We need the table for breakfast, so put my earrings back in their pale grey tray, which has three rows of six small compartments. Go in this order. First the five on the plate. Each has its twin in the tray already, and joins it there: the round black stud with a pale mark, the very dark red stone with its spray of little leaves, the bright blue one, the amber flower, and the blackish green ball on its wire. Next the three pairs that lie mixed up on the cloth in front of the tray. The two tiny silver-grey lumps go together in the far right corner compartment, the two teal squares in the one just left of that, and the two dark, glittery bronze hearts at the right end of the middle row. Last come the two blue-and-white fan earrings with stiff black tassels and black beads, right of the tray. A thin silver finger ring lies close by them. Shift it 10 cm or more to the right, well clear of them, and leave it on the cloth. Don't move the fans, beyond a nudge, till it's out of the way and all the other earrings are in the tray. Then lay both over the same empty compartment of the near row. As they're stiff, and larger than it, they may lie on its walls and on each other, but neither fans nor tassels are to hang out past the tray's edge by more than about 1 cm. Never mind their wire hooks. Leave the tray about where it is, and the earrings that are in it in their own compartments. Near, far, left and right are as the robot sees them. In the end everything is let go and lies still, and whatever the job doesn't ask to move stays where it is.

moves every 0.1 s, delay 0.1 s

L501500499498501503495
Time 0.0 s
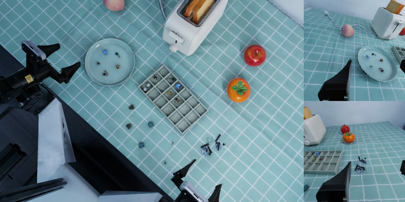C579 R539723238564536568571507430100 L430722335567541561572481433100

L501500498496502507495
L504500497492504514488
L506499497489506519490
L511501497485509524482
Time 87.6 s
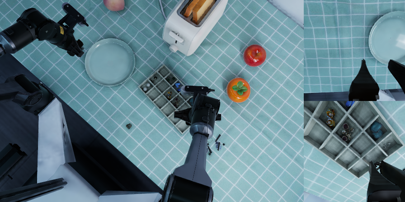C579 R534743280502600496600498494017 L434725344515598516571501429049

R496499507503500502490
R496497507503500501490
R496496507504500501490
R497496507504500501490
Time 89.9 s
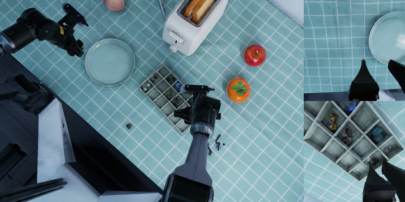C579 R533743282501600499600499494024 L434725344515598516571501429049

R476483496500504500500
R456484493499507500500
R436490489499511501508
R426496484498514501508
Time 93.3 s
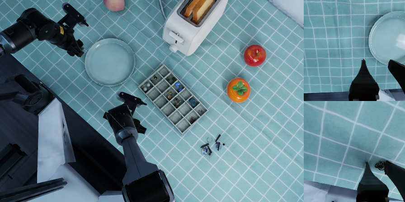C579 R476751277503600498593497463035 L434725344515598516571501429049

R503501501
R503501501
R503501501
R502501501
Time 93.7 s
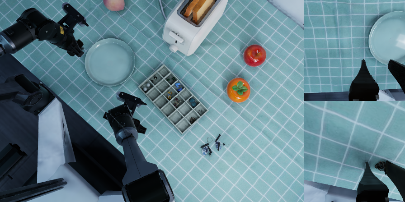C579 R476752277503600499593497463035 L434725344515598516571501429049

hold
hold
hold
R501500500499501500465
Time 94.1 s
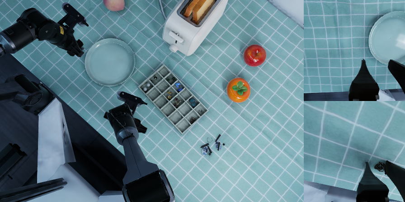C579 R476752277503600499593497463035 L434725344515598516571501429049

R501500500499501500465
R500500499499501500480
R500500499499500500485
R500500499500500500485
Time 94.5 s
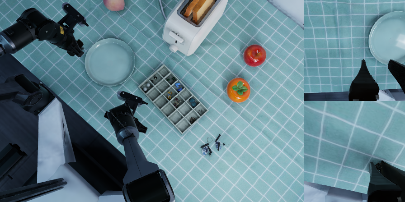C579 R477752278502600499593497463016 L434725344515598516571501429049

R500500499500500500485
R499492499
R500484499
R508472501500499500490
R516459504501498501490
R536460509502494501490
R553466511501490501490
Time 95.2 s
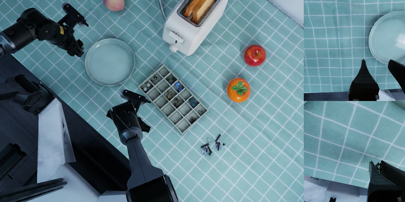C579 R481745278503600498593496464016 L434725344515598516571501429049

R564476513501487501490
R568481513501486501490
R567486514502485501490
R566489514502485501490
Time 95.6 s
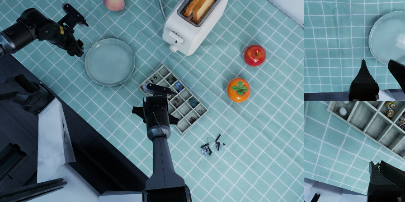C579 R504739281502600497597497475016 L434725344515598516571501429049

R559494513502487501490
R553499512502488501490
R543503510502490501490
R535505509502492501490
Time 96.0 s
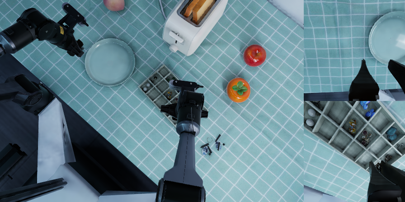C579 R525739284502600498599498488016 L434725344515598516571501429049

R523505509502494501490
R515505509502496500490
R507504509503498500490
R502503509504499500490
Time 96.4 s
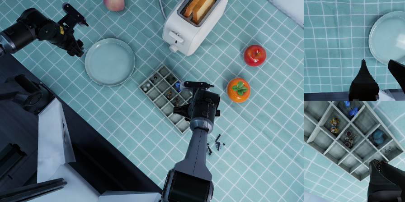C579 R533743284500600495600500493016 L434725344515598516571501429049

R500500509504499500490
R499498507503499500490
R499498505
R499497505
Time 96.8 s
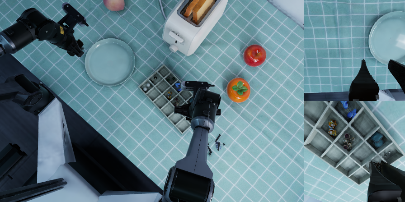C579 R534744285500600496600499494016 L434725344515598516571501429049

R499496505
R499496505
R499496505
R499497504
R500497504
R500497503
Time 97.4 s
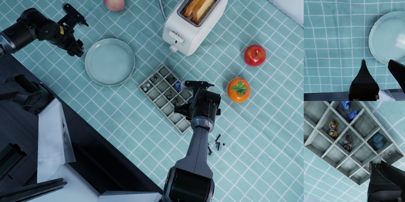C579 R534744285500600497600500494016 L434725344515598516571501429049

R500497502
R499498501
hold
hold
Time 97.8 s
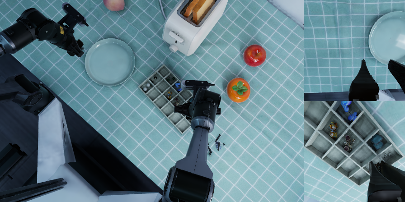C579 R534744286500600498600500494016 L434725344515598516571501429049

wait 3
R500501501
R499502501
R500502501
R500502500
R500502500500501500514
R499502500500501500508
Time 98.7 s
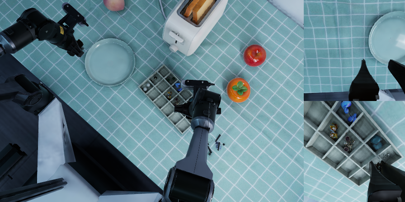C579 R534744286500600499600500494017 L434725344515598516571501429049

R500502499500501500505
R499502499
R499502499
R499502498
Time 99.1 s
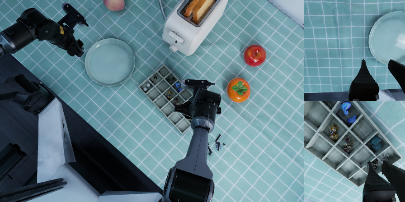C579 R534744287501600499600499494024 L434725344515598516571501429049

R500493497499500500500
R501485496499499500500
R512481480499488500500
R524480465499478500500
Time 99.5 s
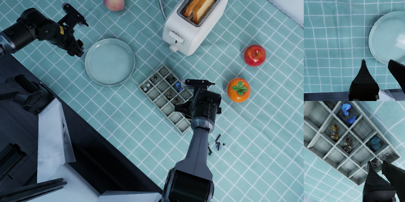C579 R534742286501600500600499495024 L434725344515598516571501429049

R533491452499469500504
R535502445498465500500
R529513452498469500500
R523519463499475500500
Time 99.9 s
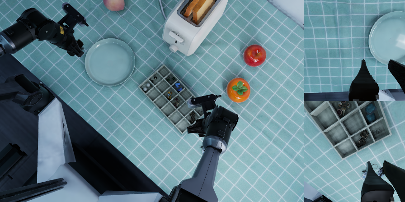C579 R544739272500600500597500526027 L434725344515598516571501429049

R516520479501484500500
R510518488501491500500
R505511495501495500500
R502507497
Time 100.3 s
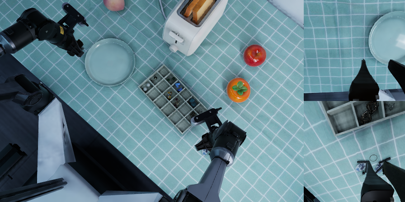C579 R549744265500600501591500542027 L434725344515598516571501429049

R501504497
R501503497
R500503496
R500503497
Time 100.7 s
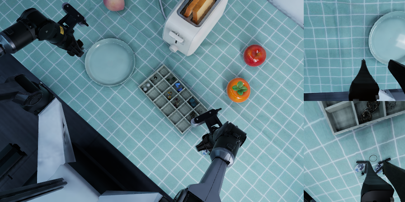C579 R549745265500600501590500544027 L434725344515598516571501429049

R500502498
hold
hold
hold
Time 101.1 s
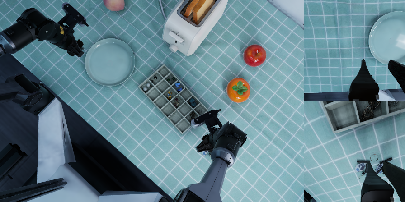C579 R549746264499600500590501544027 L434725344515598516571501429049

R497503505
R495506510500500499500
R495509510
R496511509
R499512505
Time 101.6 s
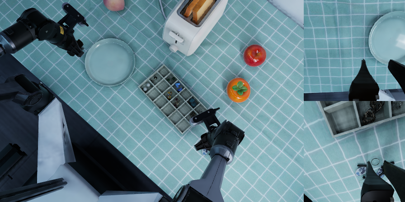C579 R548748266499600500590501544027 L434725344515598516571501429049

R499512503
R499509502
R499506502
R499503501
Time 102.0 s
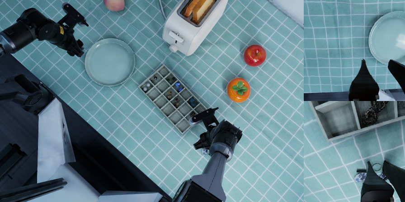C579 R548752266500600500590500544027 L434725344515598516571501429049

R499502501
R499502502
R499502502
R499502501
R498502501
R499502502
R499502502
R499502501500500499486
R499502501500500499486
R498502501500500499493
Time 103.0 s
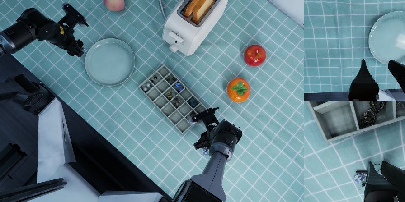C579 R549752267500600501590499543020 L434725344515598516571501429049

R497502500
R497502500
R498501499
R498502499499499500506
